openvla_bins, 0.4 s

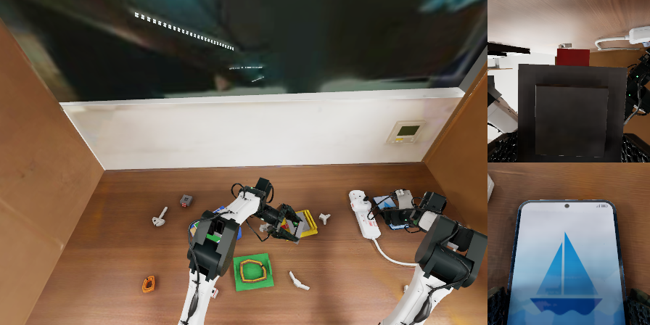R 611 202 968, -1 1 100, 99 -14 1, 76. L 186 234 814, 88 48 -2, 41 -73 55, 60. Camera 882, -3 -69 -72

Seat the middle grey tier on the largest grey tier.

127 130 129 128 127 129 184 128 128 128 128 128 128 140
